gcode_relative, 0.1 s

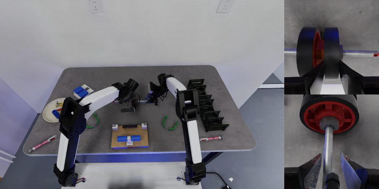R 459 -92 57, -4 68 -73, 100 2 -4, 31. L 431 32 100, 47 2 -88, -4 100 0, 24. Camera -126 -53 815, 64 -1 -76, -1 -100 0

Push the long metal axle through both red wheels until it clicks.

T1 G91 G1 X0.0 Y0.0 Z0.0 A0.0 B0.0 C-0.3 S32.0
T2 G91 G1 X0.0 Y0.0 Z0.0 A0.0 B0.0 C0.0 S0.0
